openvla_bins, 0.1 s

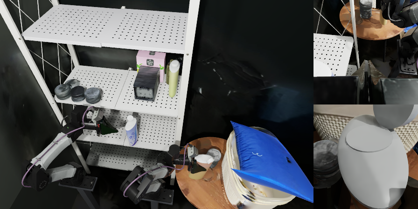R 257 329 1162, 100 6 -4, -7 67 -74, 47. L -219 137 1133, 100 9 4, -4 73 -69, 0. Camera 1234, 0 -68 -73

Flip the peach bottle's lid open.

135 134 131 128 131 131 11 128 128 128 128 128 128 0
